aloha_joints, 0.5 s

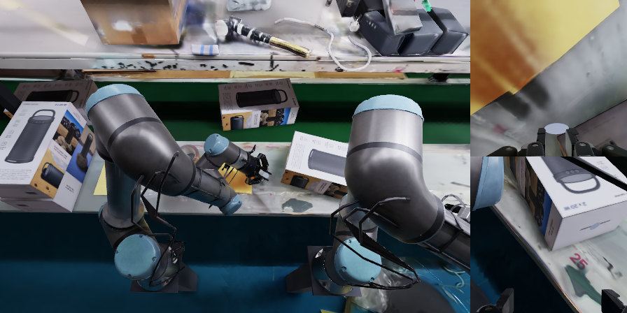R joints -20 -106 130 -83 -72 14, 136 -573 150, 46 34 -82, 74 -66 15, 88. L joints 37 -67 136 -193 -113 67, 347 -89 43, 1 -65 -76, 80 -45 40, 23. Camera -113 29 953, 52 1 -86, 2 -100 0
[0.653, -1.171, 2.373, -3.374, -1.964, 1.171, 0.27, -0.347, -1.850, 2.260, -1.453, -1.251, 0.249, 1.00]

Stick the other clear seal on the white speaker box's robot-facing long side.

[0.172, -1.202, 2.633, -3.853, -1.492, 1.629, 0.11, -0.347, -1.850, 2.260, -1.453, -1.251, 0.249, 1.00]
